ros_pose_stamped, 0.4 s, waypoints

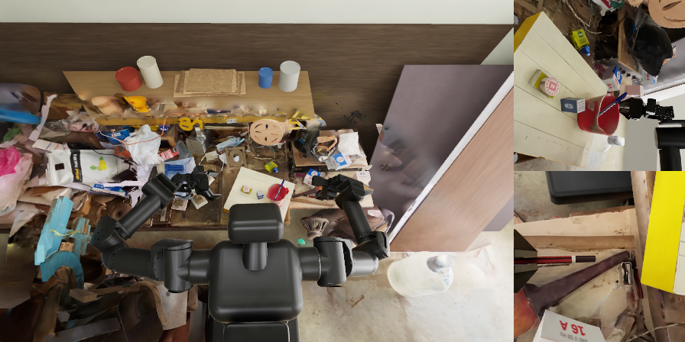R 422 -352 5, 7 35 -93, 99 -16 1, 7. L 414 144 173, 15 -87 -47, -98 -17 0, 106. Camera -149 12 1321, 49 -3 -87, -2 -100 2
right_pose: {position: {x: 0.4223, y: -0.3517, z: 0.0048}, orientation: {x: -0.750, y: -0.636, z: -0.142, w: 0.115}}
right_gripper: {position: 0.0069}
left_pose: {position: {x: 0.4142, y: 0.1444, z: 0.1729}, orientation: {x: 0.656, y: -0.551, z: 0.396, w: 0.332}}
left_gripper: {position: 0.1059}

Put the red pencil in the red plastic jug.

right_pose: {position: {x: 0.3971, y: -0.3416, z: 0.0375}, orientation: {x: -0.728, y: -0.562, z: -0.323, w: 0.224}}
right_gripper: {position: 0.0000}
left_pose: {position: {x: 0.4143, y: 0.1443, z: 0.1731}, orientation: {x: 0.656, y: -0.551, z: 0.395, w: 0.331}}
left_gripper: {position: 0.1066}
